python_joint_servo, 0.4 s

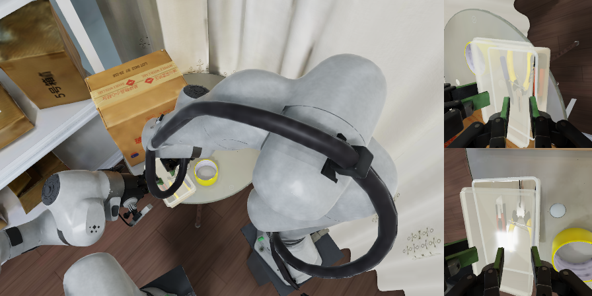R joints -21 -11 49 -160 54 149 -24, 333 -38 104, -3 31 -95, 10 -94 -31, 40. L joints 93 46 -78 -169 49 168 144, 318 48 101, 5 -60 -80, -8 79 -60, 30. Camera -84 33 988, 41 -24 -88, -50 -87 0
right.servo_j([-0.371, -0.184, 0.864, -2.788, 0.943, 2.601, -0.418])
right.gripper.move(0.040)
left.servo_j([1.618, 0.805, -1.353, -2.949, 0.851, 2.940, 2.515])
left.gripper.move(0.030)

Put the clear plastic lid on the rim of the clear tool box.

right.servo_j([-0.387, -0.070, 0.871, -2.716, 0.904, 2.627, -0.403])
left.servo_j([1.551, 0.797, -1.315, -2.931, 0.858, 2.994, 2.483])
